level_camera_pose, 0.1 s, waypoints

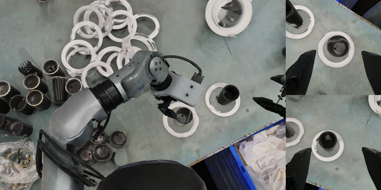R 297 558 173, -49 72 49, 71 1 70, 66. L 96 596 142, 51 80 -32, -52 -1 -85, 62. Camera 738, 0 96 27, 100 0 0
R574640293451572549571501570066 L524649286551580468448499415062

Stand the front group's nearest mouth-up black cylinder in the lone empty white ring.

done
